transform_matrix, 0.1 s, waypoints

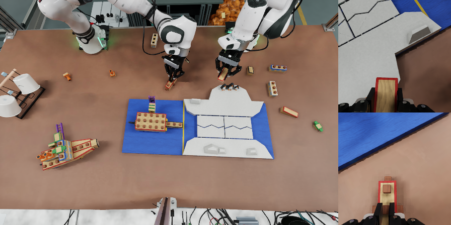R 298 26 53, 40 -25 -88, -54 -84 0, 13. L 354 301 173, 32 -13 -94, -52 -85 -6, 32. Camera 826 30 936, -33 -2 -94, 0 100 -2
right matrix: 0.742 -0.537 0.402 0.298 -0.475 -0.843 -0.251 0.026 0.474 -0.005 -0.881 0.053; gripper: 0.013
left matrix: 0.791 -0.524 0.318 0.354 -0.511 -0.850 -0.130 0.301 0.338 -0.060 -0.939 0.173; gripper: 0.032

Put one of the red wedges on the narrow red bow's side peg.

right matrix: 0.743 -0.538 0.398 0.297 -0.475 -0.843 -0.252 0.026 0.471 -0.002 -0.882 0.054; gripper: 0.025
left matrix: 0.791 -0.524 0.317 0.354 -0.511 -0.850 -0.131 0.301 0.338 -0.058 -0.939 0.173; gripper: 0.000
